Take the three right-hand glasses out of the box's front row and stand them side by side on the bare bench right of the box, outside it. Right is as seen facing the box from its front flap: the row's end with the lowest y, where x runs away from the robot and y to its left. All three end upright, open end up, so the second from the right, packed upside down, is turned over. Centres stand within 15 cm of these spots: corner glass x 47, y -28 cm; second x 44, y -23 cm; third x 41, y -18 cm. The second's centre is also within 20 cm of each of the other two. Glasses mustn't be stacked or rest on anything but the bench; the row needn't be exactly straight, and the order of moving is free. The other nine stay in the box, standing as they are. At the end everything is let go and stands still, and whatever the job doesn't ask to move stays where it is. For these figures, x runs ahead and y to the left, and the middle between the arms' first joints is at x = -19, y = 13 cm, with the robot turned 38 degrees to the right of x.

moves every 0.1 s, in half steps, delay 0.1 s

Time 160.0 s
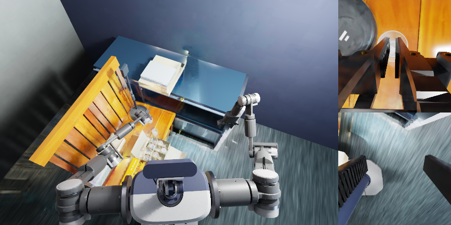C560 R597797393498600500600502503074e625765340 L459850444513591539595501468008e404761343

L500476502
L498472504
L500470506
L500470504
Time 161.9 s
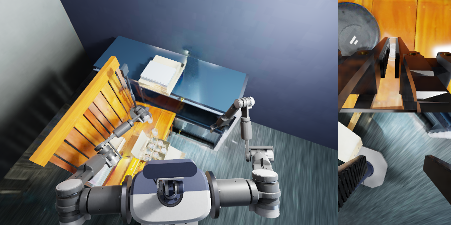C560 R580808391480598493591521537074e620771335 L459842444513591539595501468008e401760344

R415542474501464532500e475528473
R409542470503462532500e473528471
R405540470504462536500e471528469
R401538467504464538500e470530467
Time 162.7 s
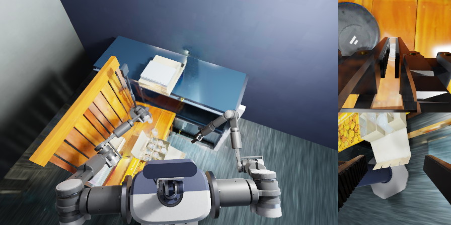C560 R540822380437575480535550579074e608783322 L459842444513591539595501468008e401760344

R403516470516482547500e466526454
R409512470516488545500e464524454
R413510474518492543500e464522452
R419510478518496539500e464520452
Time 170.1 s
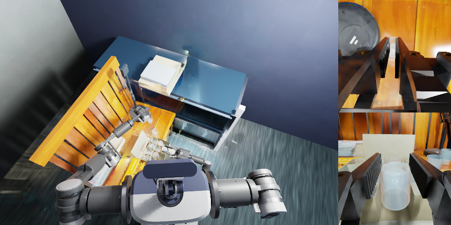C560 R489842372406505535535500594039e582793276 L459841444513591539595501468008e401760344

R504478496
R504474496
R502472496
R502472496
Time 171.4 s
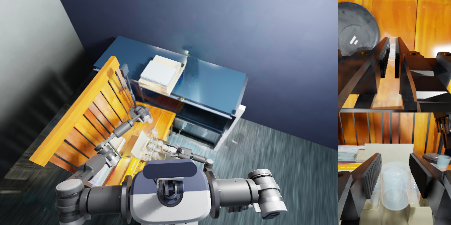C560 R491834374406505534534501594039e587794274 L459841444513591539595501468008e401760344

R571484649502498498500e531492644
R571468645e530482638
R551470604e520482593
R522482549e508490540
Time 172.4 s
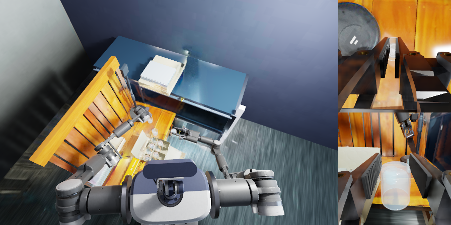C560 R507829404406506534534504594039e593791302 L459841444513591539595501468008e401760344

R500500500435504523500
R500500498417504530500
R500500500410504534500
R500500500404506534500
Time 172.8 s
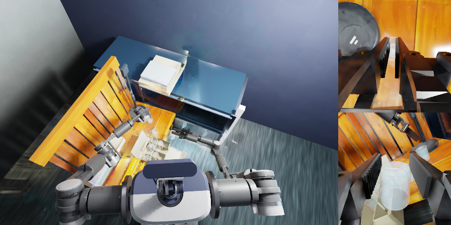C560 R506829403406505533530560575039e594791302 L459841444513591539595501468008e401760344

R500500500404506534500
R500500498404504536500
R500502500404504534500
R500500502404506534500
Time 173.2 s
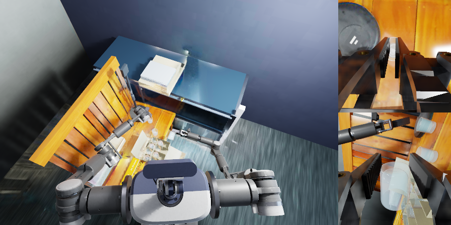C560 R506830403406505533508599508039e595791302 L459841444513591539595501468008e401760344

R500500500404506534500
R498500498404504534500
R500500500404504536500
R500500500406506534500
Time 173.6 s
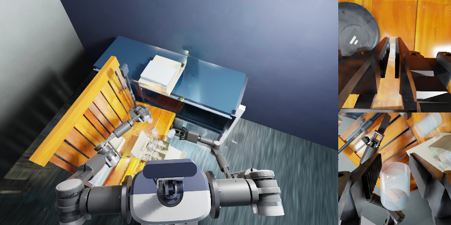C560 R506829403406505533482576437039e596791302 L459841444513591539595501468008e401760344

R500500500411506530500
R500500498419504530500
R500502500439502523500
R500502500457502514500
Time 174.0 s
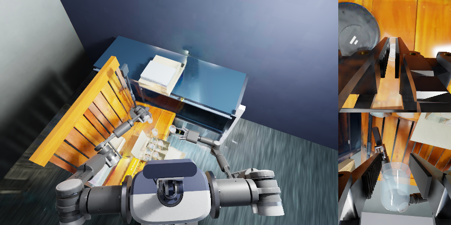C560 R506829403406505533468515407039e598791302 L459841444513591539595501468008e401760344

R500498500478502507500
hold
hold
hold
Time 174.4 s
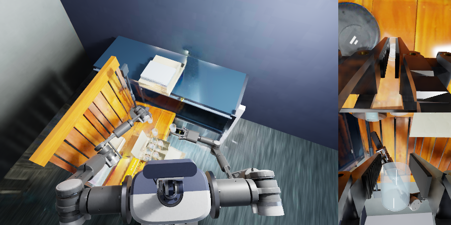C560 R506829404406505533467500406039e598791303 L459841444513591539595501468008e402760344

hold
L516492491498502500500e506500500
L554470466496508498500e516502499
L599438438492514494500e528504495
L630412410490520494500e542504496
L639392386492526494500e550506492
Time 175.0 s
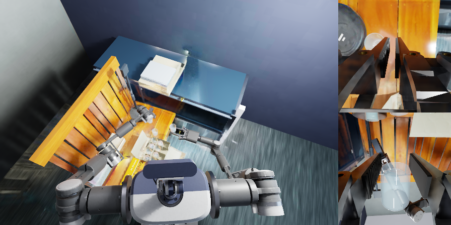C560 R506829404406505533467500406039e598791303 L471832435516593533592498462008e405760344

L634380376494530492500e550506490
L610384373494528494500e552504490
L583392388496526496500e548500492
L556416410498520496500e538500494
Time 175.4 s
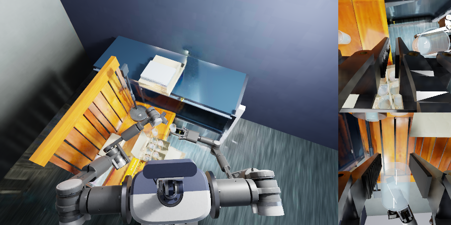C560 R506829404406505533467500406039e598791303 L495809409525594524583492444008e415761342

L533448445498512498500e524500495
L515480481e510500498
L504496498
hold
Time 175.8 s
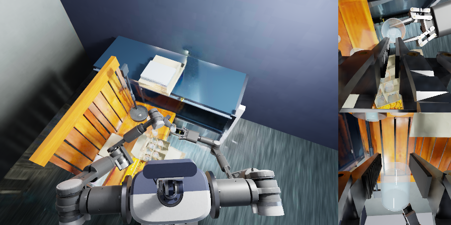C560 R506829404406505533467500406039e598791303 L501800399528594521578491438008e420761341

hold
hold
L506506508502500500492
L511512517500500500492
L513512519e493480518
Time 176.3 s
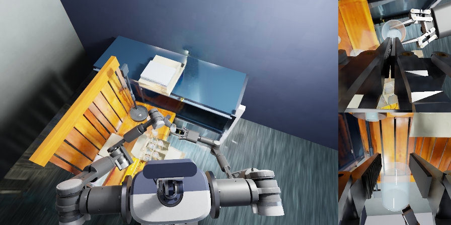C560 R506829404406505533467500406039e598791303 L502801400528594521578491438001e420760341

L513508517e487478521
L507512518
L507518516
L507516512
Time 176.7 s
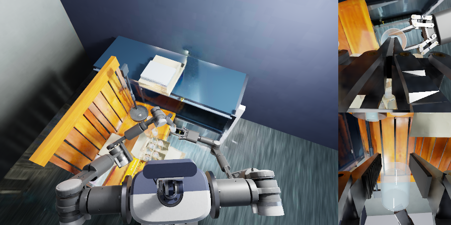C560 R506829404406505533467500406039e598791303 L504803403528594521578490438000e420757344

L508516504
L506518500e490500504
L504518498e488500503
L500516502
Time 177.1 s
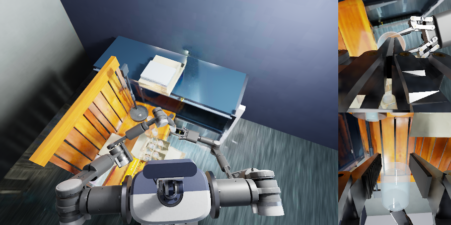C560 R506829404406505533467500406039e598791303 L507807404528594520578490438000e420757344

L500516500
L498514500
L498514500
L496512500
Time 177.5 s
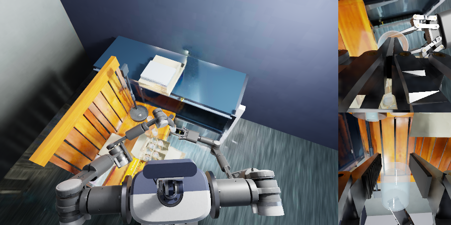C560 R506829404406505533467500406039e598791303 L507809405528594521578490438000e419757344

L496510500
L500510500
L502510500
L500508500
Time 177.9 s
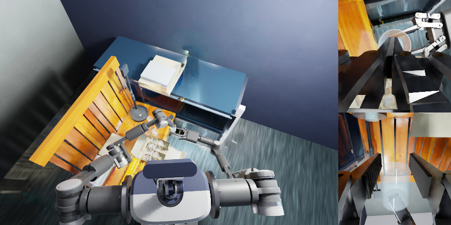C560 R506829404406505533467500406039e598791303 L506812405528594521578490438000e419758344

L500508498
L500508498
L500506500
hold
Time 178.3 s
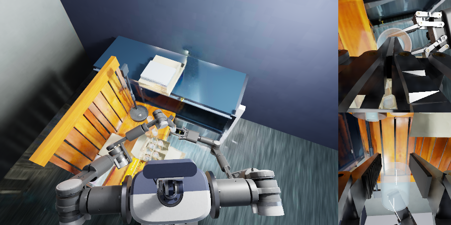C560 R506829404406505533467500406039e598791303 L506813405528594521578490438000e419758343

L502504500
L504504498
L504504498
L504504500
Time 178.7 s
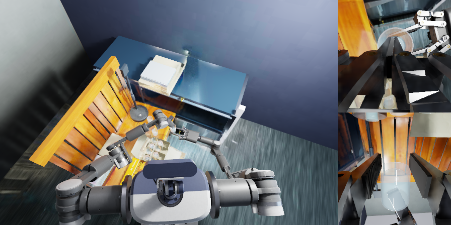C560 R506829404406505533467500406039e598791303 L506814405528594521578490438000e419759343

L504504498
L504504498
hold
L500502500
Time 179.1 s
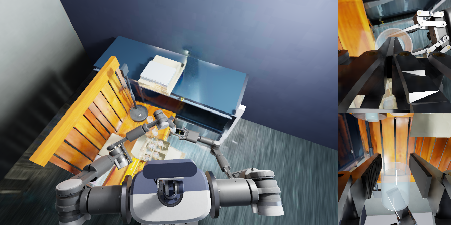C560 R506829404406505533467500406039e598791303 L507815405528594521578490438000e420759343

L500504500
L500506500
L500506500
L500504500500500500520
L500502500500500500520
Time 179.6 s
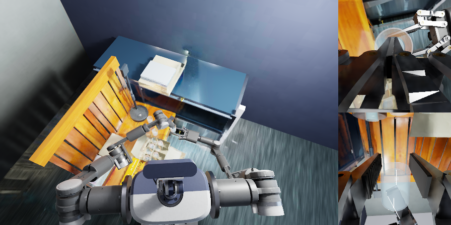C560 R506829404406505533467500406039e598791302 L507815405528594521578490438001e420759343

L500500498500500500517
L500500500500500500510
L500500500500500500510
L502500500500500500510
L500500500500500500510
L500500500500500500510
L500500500500500500510
L500500500500500500510
R500500500500500500536 L500500500502500500510
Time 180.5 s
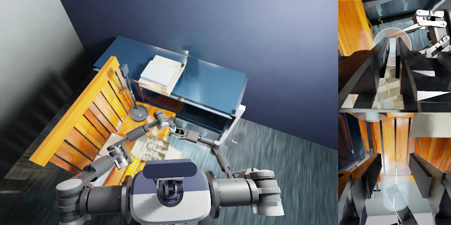C560 R506829404406505534466499406039e598791303 L507816405528594521578490438009e420759343

R500500500500500500536 L500500500500500500510
R500500500500500500527 L500500498500500500509
R500500500500500500509 L500500502500500500508
L500502500500500500508
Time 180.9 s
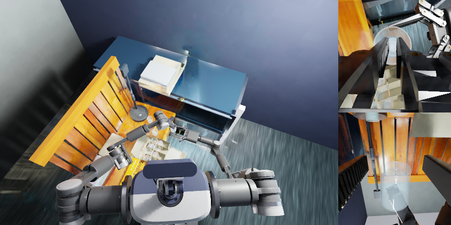C560 R506829404406505534466499406072e598791303 L508816405528594521578491438011e420759342

L500500500500500500508
L500500500500500500508
L500500500500500500508
L500500500500500500508
L500500502500500500508
L500500498500500500508
L500500500500500500508
L500500500500500500508
L500488500500500500508
L500476500500500500508
L500470504500500500508
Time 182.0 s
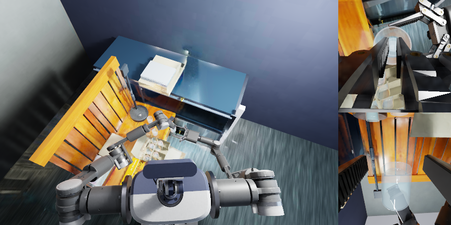C560 R506829404406505534466499406073e598791303 L507815404528594521578491438011e420759343

L500470504500500498508
L502480502502500498508
L500494502502500500508
L500500500500500500508
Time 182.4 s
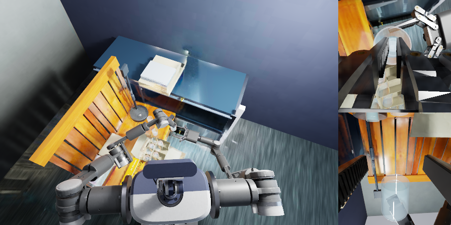C560 R506829404406505534466499406073e598791303 L508810405529593521578490438011e420758344

L500500500500500500508
L500498500500500500508
L458532546500486502508e490512494
L346618631504456508508e469540473
L241694650501440516508e452560454
L323634570495464514508e469538471
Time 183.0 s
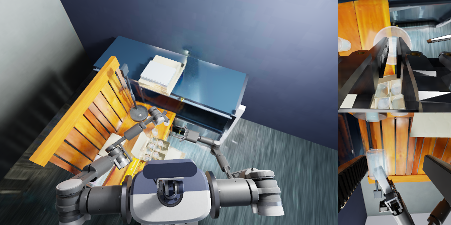C560 R506829404406505534466499406073e598791302 L487824424520594529589495454011e417761341

L387586521496480510508e483522481
L441544515500490504508e493512488
L478520497498496502508
L500500500500500500508
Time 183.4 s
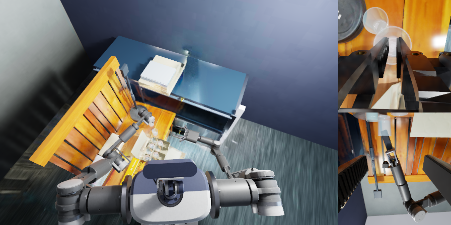C560 R506829404406505534466499406073e598791302 L463842430509595529595500468011e412767337

L500500500500500500508
L500500500500500500508
L500500500500500500508
L502510500500500500508
L504524498500500500508
L504528496500500500508
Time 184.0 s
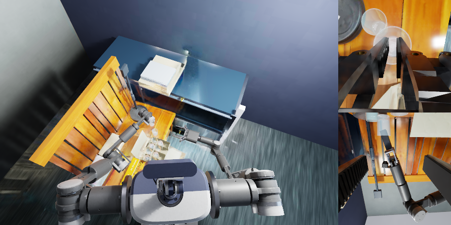C560 R506829404406505534466499406073e598791302 L464843430510595529595500468011e412767337

L504528496500500500508e484494509
L502520496500500500508e479488515
L492520500500500504508
L496526502500500502508
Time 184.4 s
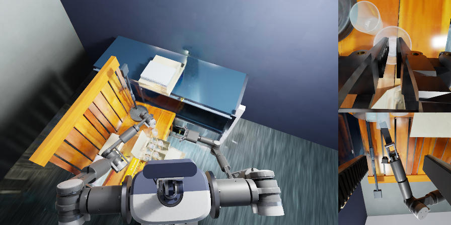C560 R506829404406505534466499406073e598791302 L465849429510595529595500468011e411767337

L498530498500500500508
L498528498500500500508e490494508
L500522498498500500508e485490513
L496514500500500502508
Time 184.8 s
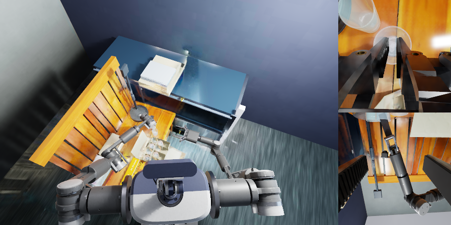C560 R506829404406505534466499406073e598791302 L466854429510595529595499468011e410766338

L496512502502500502508
L498514500500500500508
L500510498498500500508
L500504500500500500496
